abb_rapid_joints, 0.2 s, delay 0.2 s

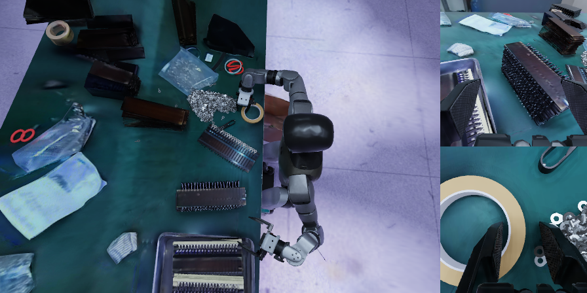R joints -9 -65 11 24 12 -17 75, 198 -263 12, 8 55 -83, 99 -15 0, 35. L joints 19 41 92 -40 -47 73 -71, 164 283 245, 90 -36 -26, -35 -93 7, 82. Camera 243 301 1208, 3 -30 -95, -100 -10 -1
T_ROB_R: MoveAbsJ [-8.8,-64.9,11.0,23.6,11.8,-16.9,75.5], vmax, fine, tool0;
T_ROB_R: g_MoveTo 35.1;
T_ROB_L: MoveAbsJ [19.1,40.9,92.1,-40.4,-47.0,73.4,-71.1], vmax, fine, tool0;
T_ROB_L: g_MoveTo 82.2;

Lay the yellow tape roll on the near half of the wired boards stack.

T_ROB_R: MoveAbsJ [-8.5,-64.4,11.7,23.8,11.3,-16.5,74.9], vmax, fine, tool0;
T_ROB_R: g_MoveTo 0.0;
